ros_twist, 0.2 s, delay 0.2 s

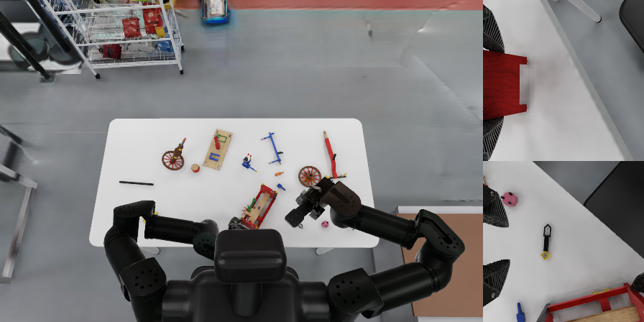R 316 -230 137, 2 -1 -100, 73 68 1, 41. L 274 -15 37, 44 -25 -86, 50 86 0, 74. Camera 29 1 1346, 37 1 -93, 1 -100 -1

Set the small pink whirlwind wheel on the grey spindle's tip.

right_twist: {linear: {x: -0.033, y: -0.116, z: -0.046}, angular: {x: 0.03, y: 0.01, z: -0.16}}
right_gripper: {position: 0.041}
left_twist: {linear: {x: 0.000, y: 0.000, z: 0.000}, angular: {x: 0.00, y: 0.00, z: 0.00}}
left_gripper: {position: 0.033}
